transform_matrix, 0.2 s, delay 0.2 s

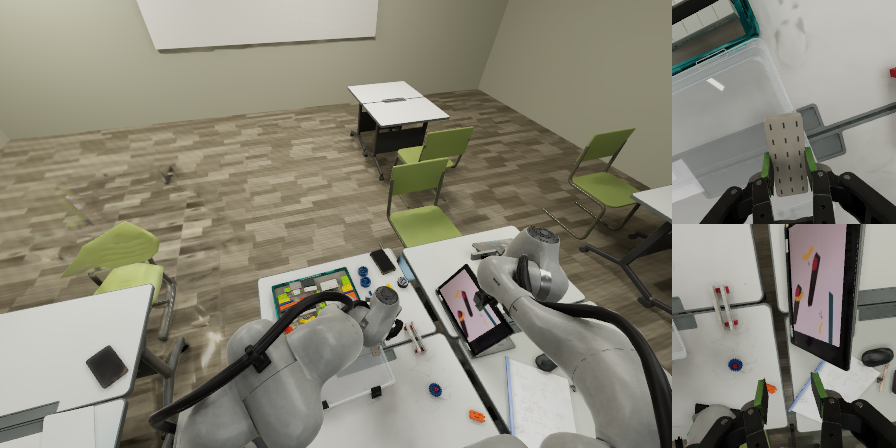R 430 -461 308, 0 0 -100, 34 -94 0, 50. L 388 -123 63, 0 0 -100, 10 -99 0, 37. Camera -55 5 1137, 70 4 -71, 7 -100 1
right matrix: 0.941 0.337 0.004 0.430 0.337 -0.941 0.002 -0.461 0.005 -0.001 -1.000 0.308; gripper: 0.050
left matrix: 0.995 0.104 0.002 0.388 0.104 -0.995 0.001 -0.123 0.002 -0.001 -1.000 0.063; gripper: 0.037

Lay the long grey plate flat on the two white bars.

right matrix: 0.941 0.337 0.004 0.430 0.337 -0.941 0.002 -0.461 0.004 -0.001 -1.000 0.310
left matrix: 0.981 0.192 -0.002 0.404 0.192 -0.981 -0.003 -0.184 -0.003 0.002 -1.000 0.066; gripper: 0.000
